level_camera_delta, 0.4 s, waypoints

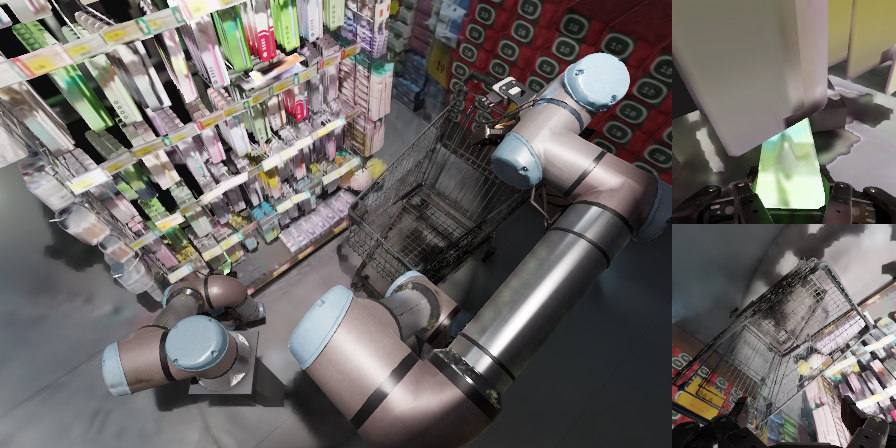R 351 567 561, 2 87 49, -100 1 2, 88. L -587 1596 741, -18 57 80, 98 15 12, 60. Camera 1797, -1 84 54, 100 2 0

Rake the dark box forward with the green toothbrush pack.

L505500501500503500479
